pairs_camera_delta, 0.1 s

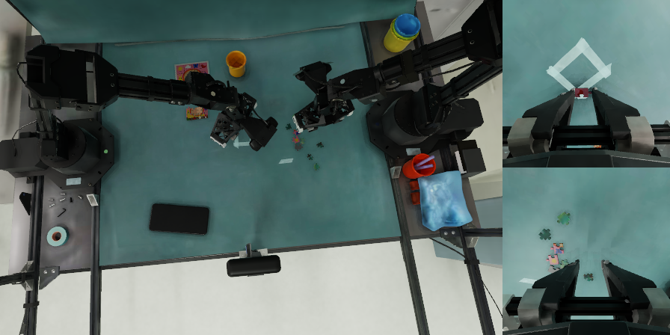R 187 -120 865, 1 22 98, 94 -33 6, 29. L -46 -112 885, 0 22 98, -59 79 -17, 23. Camera 861, -1 -21 -98

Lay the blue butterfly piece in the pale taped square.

R: position x=+0 y=+0 z=+0 rotation rx=+0.0 ry=+0.0 rz=-0.1 grip=+1 | L: position x=-22 y=-30 z=-6 rotation rx=+0.0 ry=-1.3 rz=-12.0 grip=-4
